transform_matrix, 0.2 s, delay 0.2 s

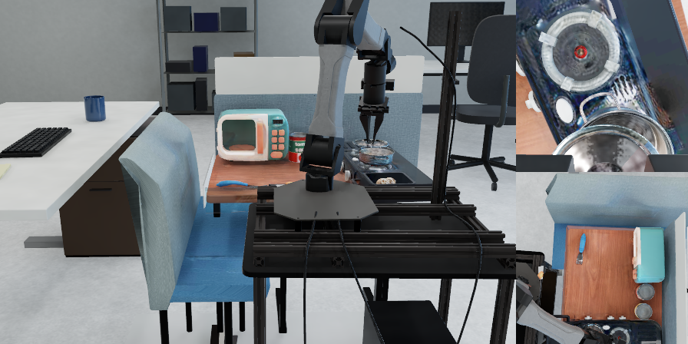R 289 -174 119, 19 -6 -98, -32 -95 0, 11. Camera -1112 144 446, 96 -1 -29, -1 -100 0
matrix: 0.929 -0.318 0.189 0.289 -0.312 -0.948 -0.061 -0.174 0.199 -0.002 -0.980 0.119; gripper: 0.011

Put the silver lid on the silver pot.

matrix: 0.941 -0.269 0.208 0.287 -0.264 -0.963 -0.053 -0.195 0.214 -0.005 -0.977 0.115; gripper: 0.000
